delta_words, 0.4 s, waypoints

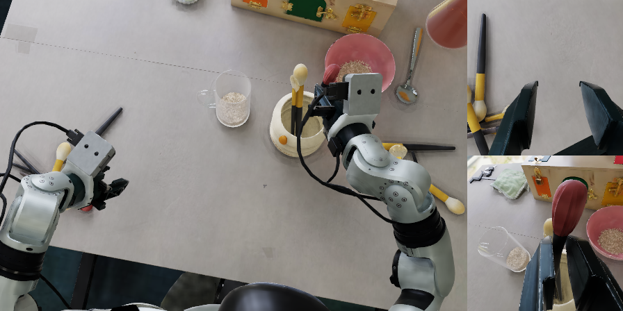R 139 700 288, -25 46 85, 96 25 14, 10. L -199 795 172, 37 85 37, 81 -10 -58, 39. Camera 908, 0 97 25, 100 0 0

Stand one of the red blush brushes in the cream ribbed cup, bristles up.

R right 10 up 3 away 5 cw 1 tipright 2 close 10 L left 53 down 13 near 8 tipaway 1 ccw 7 tipleft 3 close 1
